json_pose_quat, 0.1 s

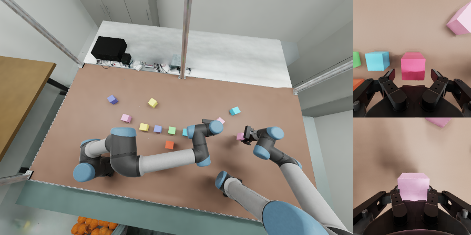R 404 -579 96, 0 0 -100, 98 -21 -1, 50. L 379 -232 131, -1 0 -100, 2 -100 0, 85. Camera 250 -34 959, 27 4 -96, 15 -99 0
{"right": {"position": [0.404, -0.579, 0.096], "rotation": [0.003, -0.779, -0.627, 0.000], "gripper": 0.050}, "left": {"position": [0.379, -0.232, 0.131], "rotation": [0.001, -1.000, -0.009, 0.003], "gripper": 0.085}}

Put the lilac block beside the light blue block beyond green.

{"right": {"position": [0.406, -0.580, 0.116], "rotation": [0.000, -0.779, -0.627, -0.001], "gripper": 0.010}, "left": {"position": [0.380, -0.232, 0.143], "rotation": [0.000, -1.000, -0.009, 0.002]}}
